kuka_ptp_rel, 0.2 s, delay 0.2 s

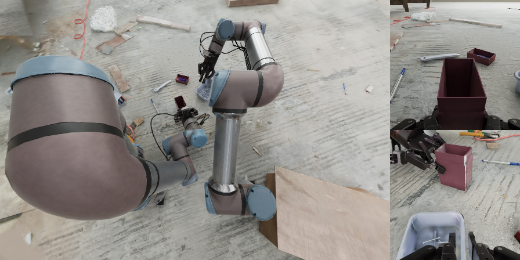R joints 90 -33 43 -61 -68 33, 669 -9 84, -57 36 -74, 61 78 -9, 20. L joints 25 -75 149 -166 -32 93, 460 104 60, 76 35 -54, 41 -91 0, 54. Camera 79 -3 754, 34 4 -94, 5 -100 -2

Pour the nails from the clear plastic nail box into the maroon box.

R: PTP_REL {A1 -0.01, A2 0.17, A3 0.41, A4 -0.60, A5 0.00, A6 -0.01}
R: GRIP(30.4)
L: GRIP(13.6)
